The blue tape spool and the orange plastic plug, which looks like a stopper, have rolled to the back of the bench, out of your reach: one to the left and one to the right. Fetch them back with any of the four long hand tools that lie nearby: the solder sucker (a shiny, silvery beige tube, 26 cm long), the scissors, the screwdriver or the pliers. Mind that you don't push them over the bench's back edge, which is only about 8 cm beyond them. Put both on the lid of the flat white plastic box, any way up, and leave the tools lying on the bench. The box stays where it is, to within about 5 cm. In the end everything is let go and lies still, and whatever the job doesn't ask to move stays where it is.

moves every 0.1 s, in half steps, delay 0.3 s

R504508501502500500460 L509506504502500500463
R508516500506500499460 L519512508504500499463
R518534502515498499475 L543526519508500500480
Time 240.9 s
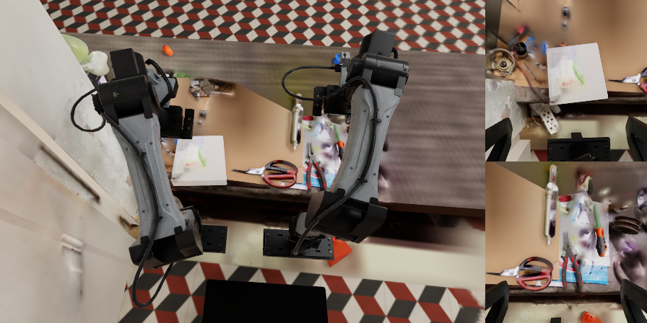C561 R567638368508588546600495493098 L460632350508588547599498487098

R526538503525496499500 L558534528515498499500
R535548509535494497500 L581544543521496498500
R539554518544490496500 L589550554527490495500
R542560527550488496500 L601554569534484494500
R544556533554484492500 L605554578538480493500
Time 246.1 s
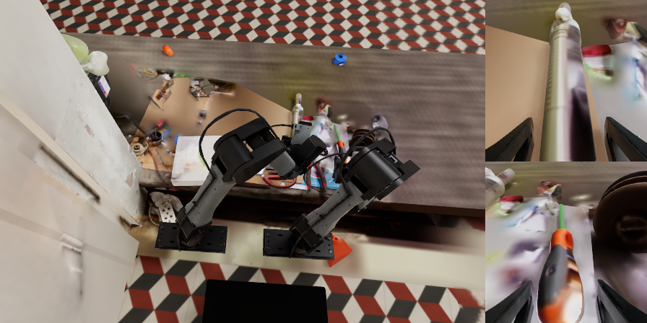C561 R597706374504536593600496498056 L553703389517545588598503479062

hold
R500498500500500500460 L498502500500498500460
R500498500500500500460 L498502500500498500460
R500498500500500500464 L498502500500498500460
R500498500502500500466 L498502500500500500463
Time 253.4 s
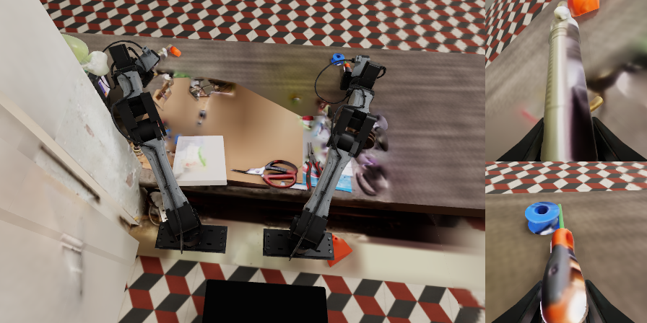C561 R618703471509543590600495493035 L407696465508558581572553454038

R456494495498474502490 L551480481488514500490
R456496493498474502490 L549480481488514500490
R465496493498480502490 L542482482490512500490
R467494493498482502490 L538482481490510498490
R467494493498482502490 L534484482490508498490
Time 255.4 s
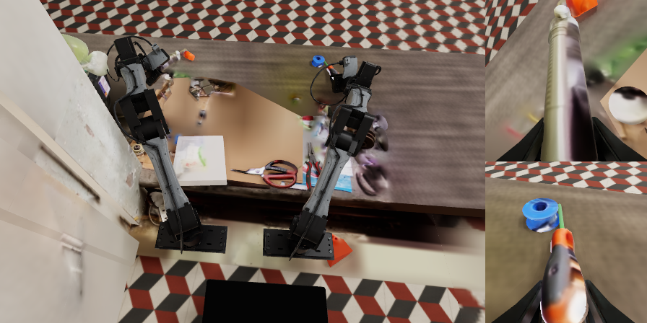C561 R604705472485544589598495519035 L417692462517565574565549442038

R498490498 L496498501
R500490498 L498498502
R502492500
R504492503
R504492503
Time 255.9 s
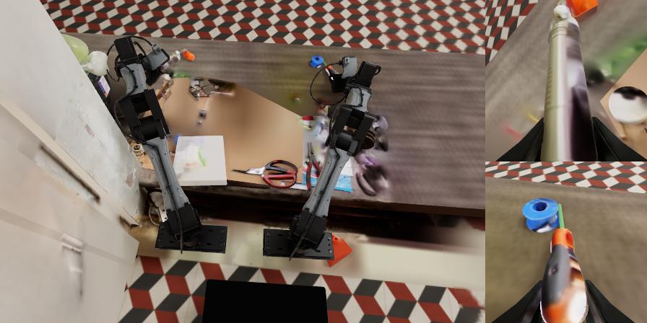C561 R603704472483544588598496520035 L417692462517565574565549442038

R504492503
R504492503
R504492503
R504492503
R504494503
R504494503
R504494503
R504494503
R504494503
R502492502502500498490 L500498500
R500492502502498498490 L502496500502502502490
R492492498500494498490 L509492498500504502490
R486492497500490498490 L513490494497506504490
R474492495500484500490 L522486492495508505490
R463492491500478500490 L531482488493510505490
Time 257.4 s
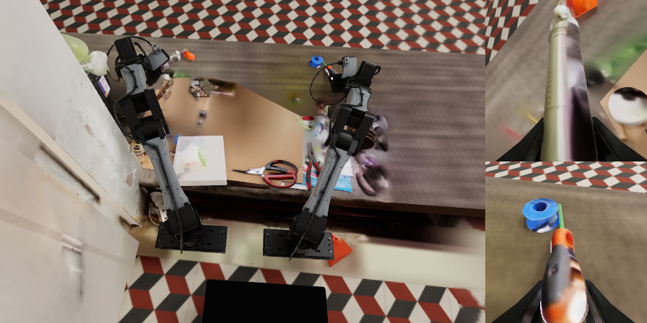C561 R603704471483545588598497520035 L417692462518565574565549442038

R451494488500472502490 L544478484491514506490
R442496484500468502490 L553476482490518508490
R437500479498464502490 L557478481492524509490
R436502475498462502490 L557480479492526509490
R436504471497462504490 L556484476495532507490
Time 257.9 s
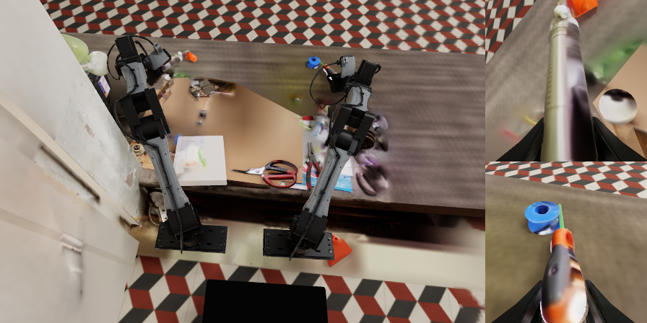C561 R599703471476544587595495529035 L421690460520567571562547438038

R437502469497464504490 L556488474497538505490
R439500468497464504490 L559492471497542504490
R438500465497464504490 L559492469500544502490
R438506461497464505490 L557488470500540502490
R439508457495464505490 L555486470500538500490
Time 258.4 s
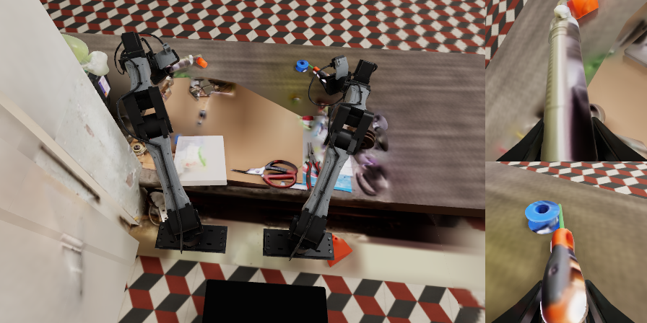C561 R589702468461544581588494546035 L429688457529570566550548427038

R443510456495466507490 L543470478504528501490
R445510457495468507490 L534454484506520501490
R456508463495474507490 L531440486506514499490
R465504471495480507490 L532430484507510495490
R485502485495492507490 L552444472500512488490
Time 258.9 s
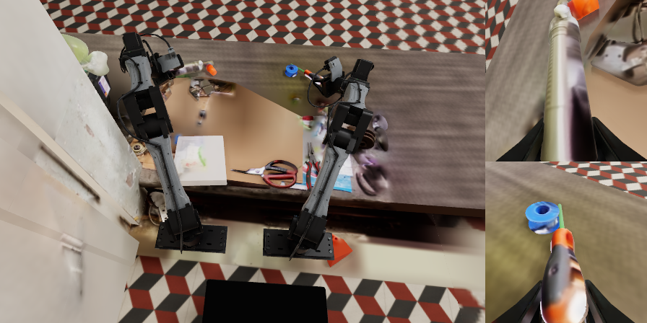C561 R580702464448544573579493561035 L434687453538570560536548420038

R500500498496502507490 L569462459494516480490
R515502509496512507490 L586488448487520473490
R529502520496520507490 L593506443482522468490
R537506521495524507490 L587512444481522470490
R545512521495530507490 L587510444482522468490
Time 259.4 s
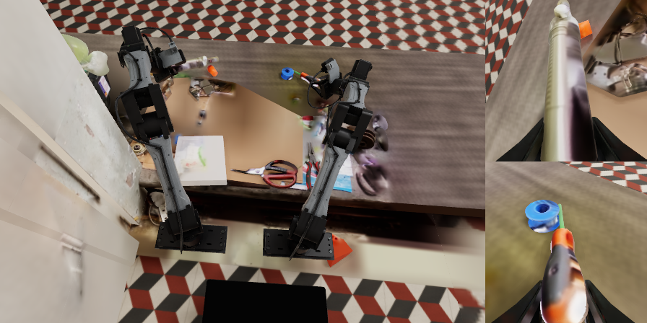C561 R579702463445544571577493564035 L441679449545568558534546418038

R551516522495532507490 L587504442482522468490
R551522520495532507490 L585498443484520468490
R551526518496532507490 L587496444484522468490
R554534515498532508490 L587496440482522468490
R555540509496530509490 L583496443484522468490
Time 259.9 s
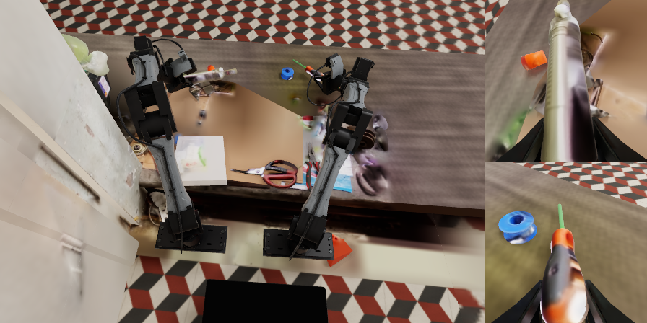C561 R584699468454542578584492553035 L453684440561566544532531410038

R552538506498528510490 L586500437482522468490
R550534506502526509490 L586502437482522466490
R542542502500522508490 L581500441484522468490
R536540501500518508490 L578508444486520469490
R532532502501514506490 L576516446487518471490
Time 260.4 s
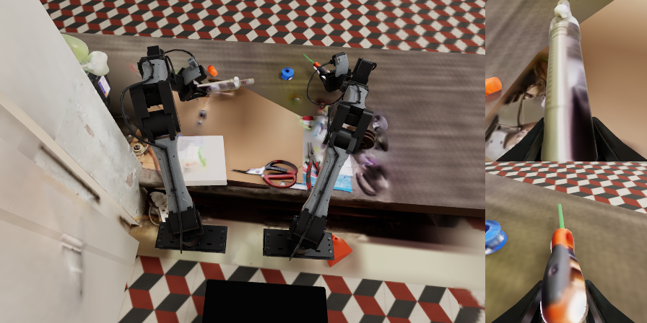C561 R591700471466539586592493539035 L467688431574560530526515405038

R527538497499512506490 L562516453489514475490
R522548492495510507490 L549518467496510481490
R518552489493508507490 L538516481501508486490
R516552489491506506490 L532518484502506488490
R516548491491506504490 L529514489502504490490
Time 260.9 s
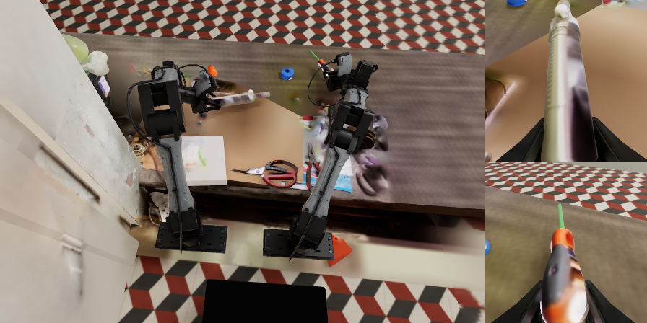C561 R595699473472534590594493532035 L480695421584551516518501402038

R516550489491506504490 L524512491502504490490
R514548491491504504490 L520508494500502490490
R508546491491502504490 L517504495500502490490
R501542494493502505490 L516506493498502489490
R495538497493500503490 L518508491496502491490
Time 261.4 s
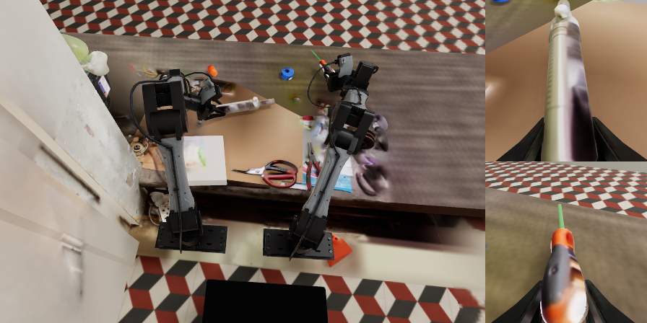C561 R596700473474534590595493530035 L483700419585550515517502401038

R495526497 L516510491496502491490
R494512499 L516510491494502491490
R496502501 L514508491494502491490
R496498501 L512506490494502491490
L513506488492504490490
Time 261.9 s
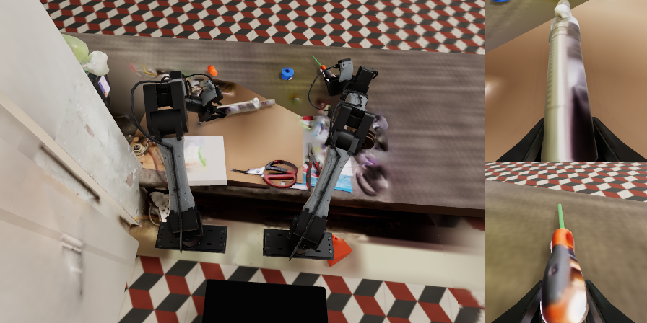C561 R598705471474536590596496529035 L483702419585549517517504402038

L513506486492504490490
L513506488492504490490
L513506488492502490490
L512506490493502493490
L510508492493502495490
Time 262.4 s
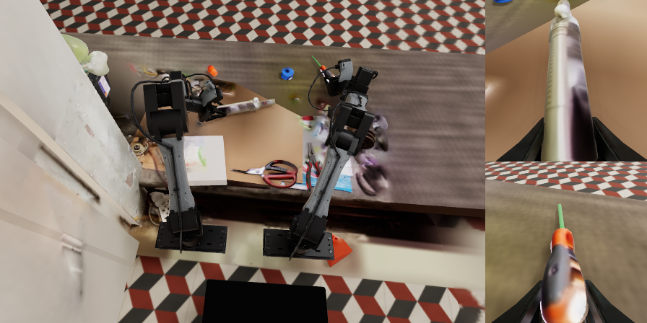C561 R598705471474536590596496529035 L484702420585549517517505402038

L505512493495502497490
L501510494
R500496500 L498504500
R500496500 L497498504
R500496500 L497498504
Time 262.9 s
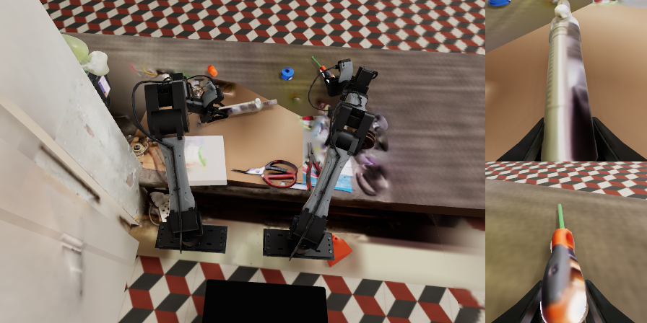C561 R598706471474537589596497529035 L485703418588546515516501401038

R500496500 L497498504
R500496500
R500496500
R500496500
R500496502
R500496502
hold
R500496500
R500496500
hold
R500496500
R500496500
R500496500500500500540 L500500502500500500534
R500496500500500500540 L498500502500500500534
R500484498500500500540 L496490499500500500529
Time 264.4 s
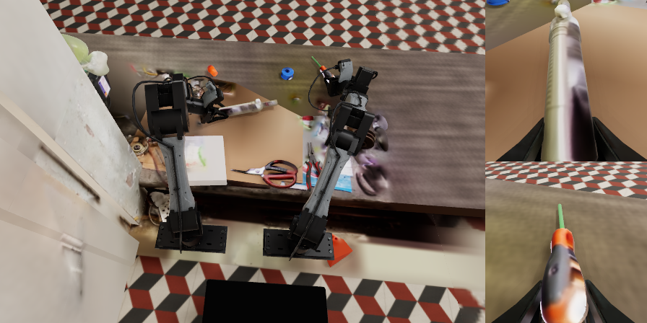C561 R598706471474537589596496529035 L485703418588546515516501401038

R501472494500500500511 L495482495
R500444488500500500507 L491454492
R500416480 L485426493
R476394475498506500500 L478406496498494502500
R458384475496510499500 L474392497500490502500
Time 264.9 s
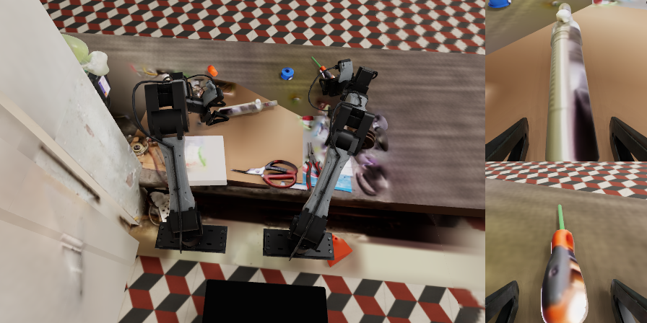C561 R598706471474537589596496529082 L485702419588546514515502401070

R420416480488520498500 L477406502498480502500
R385450492482528497500 L482428509496474501500
R349496501474536499500 L489460516492464500500
R341518509470544498500 L489482526489458502500
R369524515472548497500 L486490538491450504500
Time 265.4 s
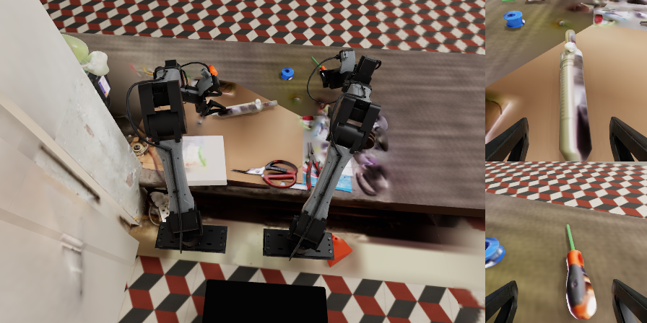C561 R589689466480541589597496524083 L482685420587545520521503402070

R402520513474552497500 L486486552495446505500
R450510506478548496500 L488478561499438506500
R484502507484542497500 L488470569501432506500
R514506503488534498500 L485468577501422506500
R524524494488524500500 L479466584501416504500
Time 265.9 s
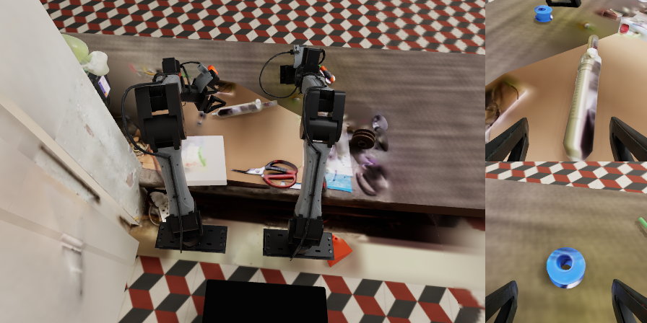C561 R553694469494555583599496510083 L482685423579549538545496411070

R520534490488516500500 L472470590503410505500
R516534491490512500500 L467474593503406505500
R511530494492510500500 L461484596503404505500
R511530494492508500500 L456494597503404505500
R509528496492506500500 L450502606504402503500
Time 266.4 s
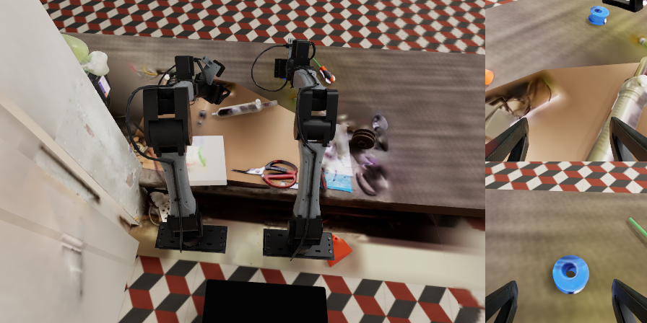C561 R554690469503556582600495500083 L484684434554555564578496438070

R505524497494504501500 L447516606504400503500
R502512498 L444524599501402504500
L444526589499402504500
R501490504 L445524573499410504500
R497490504 L446526557497416504500
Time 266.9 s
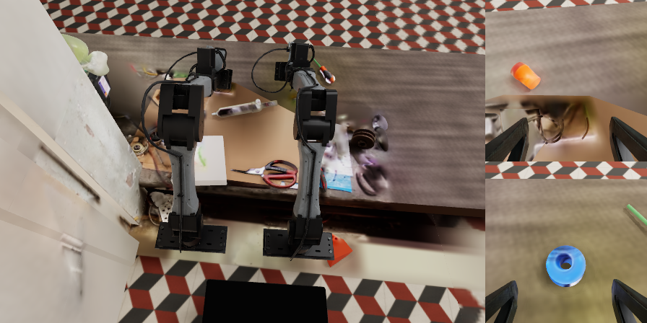C561 R555695468506560580600495496083 L484686450520557580597498477070

R497490504 L451526531497432505500
R500494502 L456524516497446505500
R500496500 L464520499495462505500
R500496502 L470512496499474504500
R498494502 L479508494501482504500
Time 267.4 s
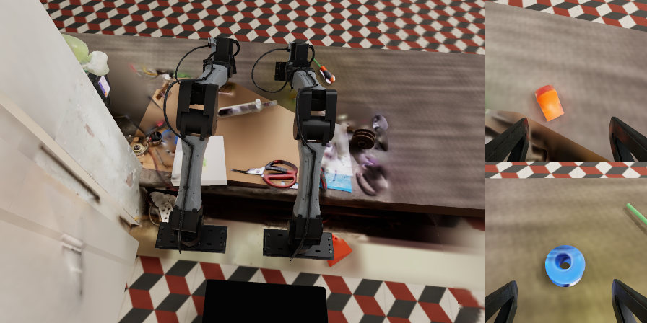C561 R555695468506560580600495496083 L481689467483558579598500521070

R500496502 L482506497501486504500
R500496500 L484506497503486505500
R500496502 L486504499503488505500
R498496502 L488504500503490505500
R500496502 L494504501502494502500
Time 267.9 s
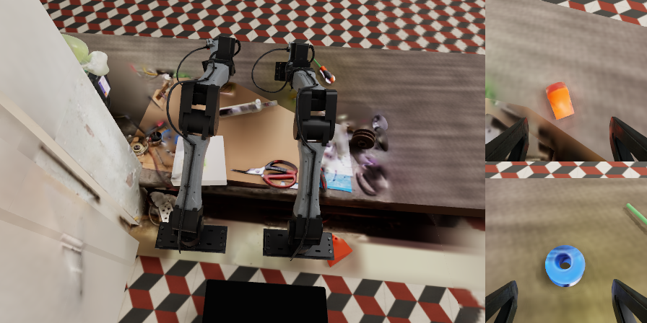C561 R555695468506560580600495496083 L479690466477560577596501528070

R500496500 L498504502
R500496500
hold
L504496503
L504496503
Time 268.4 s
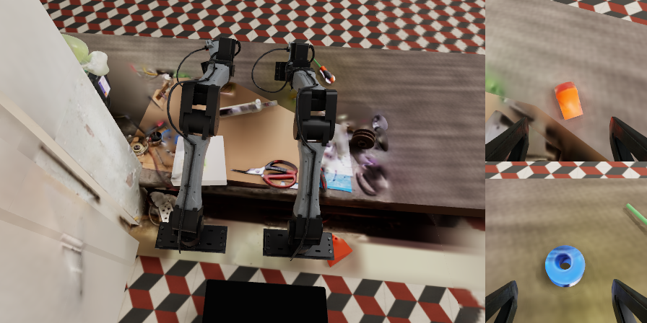C561 R555695468506560580600495496083 L477691466472559576595503533070

L502496502
hold
hold
hold
R501506504 L499506506
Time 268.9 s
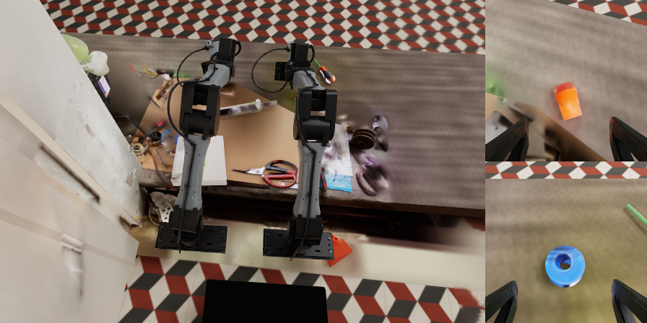C561 R555695468506560580600495496083 L477691466472559576595503533070

R500512510 L496512511
R500528522 L492526521
R500544533 L486538528
R501566535 L485544534
R502582531492500498500 L481546533
R501578527492500498500 L478538530
R502568523492500500500 L477532526
R502554513492500500500 L480524518
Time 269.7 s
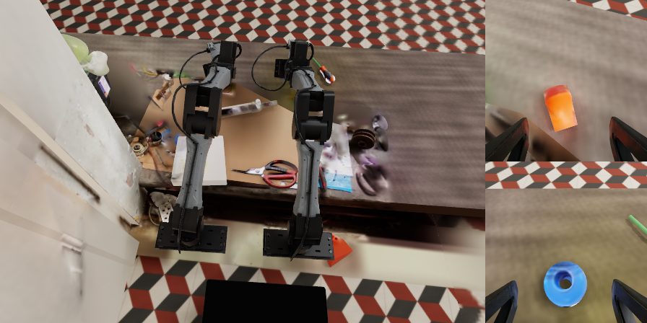C561 R556698475507557582600495496083 L478699472473558577595502533070

R501548506492500500500 L484520511
R498542498490500500500 L487514502494502501500
R499538496490500500500 L488510500493502503500
R500538492490500500500 L489508496493502503500
R502540492490500500500 L489508496496502501500
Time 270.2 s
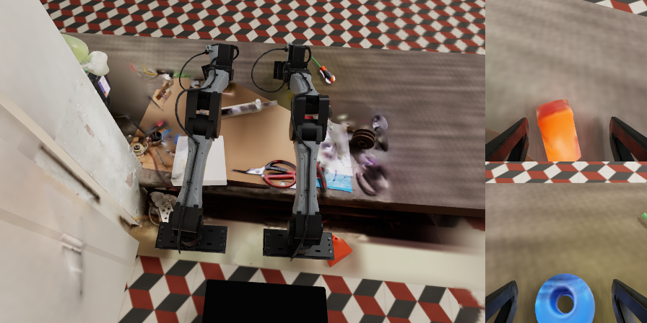C561 R556702479507556583600495496083 L476703476472557578594500533070

R500540492490500500500 L489510496493502503500
R500540492490500500500 L489510496493502503500
R500536492492500500500 L489510496
R501524494 L493508496
R500510498 L496504499
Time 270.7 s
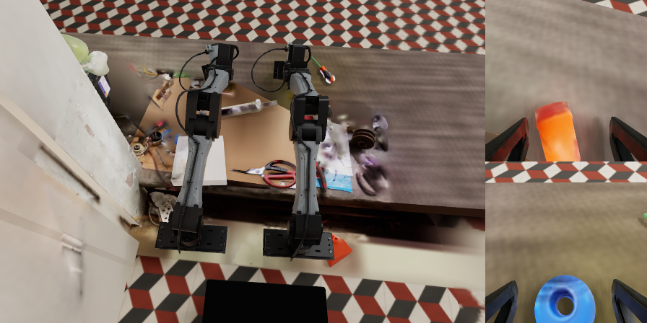C561 R556704479507557582600495496083 L475703476472557577594501533070

hold
hold
hold
hold
L502496500
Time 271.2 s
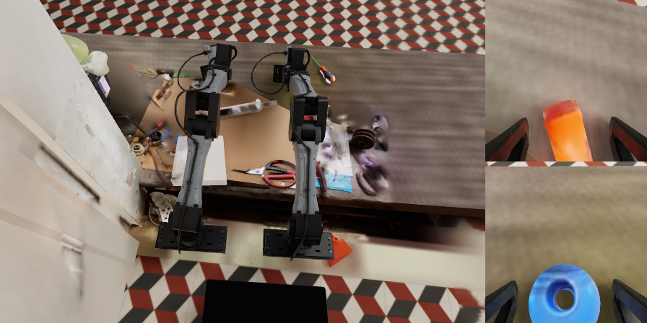C561 R556707478506560580600495496083 L474704476472559576595503532070

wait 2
R500498500500500500460 L502498500502500498460
R500498500500500500460 L502498500502500498460
R500498500500500500460 L502498500502500498460
R500498500500500500460 L502498500502500500469
R500498500500500500460 L502500498500500500471
